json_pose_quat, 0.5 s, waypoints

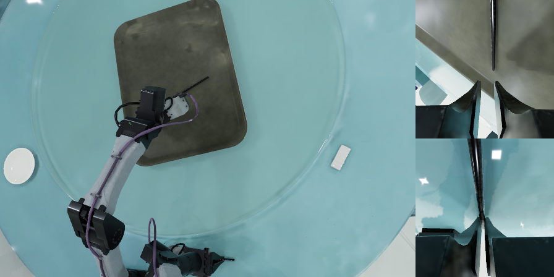R 91 -51 -17, -3 -31 -95, 100 0 -3, 5. L 542 194 51, 49 30 -82, -73 -37 -57, 17. Camera 304 -209 909, 17 22 -96, 4 -98 -21
{"right": {"position": [0.091, -0.051, -0.017], "rotation": [0.100, 0.698, 0.699, -0.122], "gripper": 0.005}, "left": {"position": [0.542, 0.194, 0.051], "rotation": [0.267, -0.815, 0.495, -0.139], "gripper": 0.017}}

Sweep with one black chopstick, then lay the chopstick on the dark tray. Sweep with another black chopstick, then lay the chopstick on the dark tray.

{"right": {"position": [0.091, -0.046, -0.012], "rotation": [0.087, 0.703, 0.700, -0.095], "gripper": 0.000}, "left": {"position": [0.544, 0.191, 0.081], "rotation": [0.294, -0.809, 0.483, -0.161], "gripper": 0.018}}
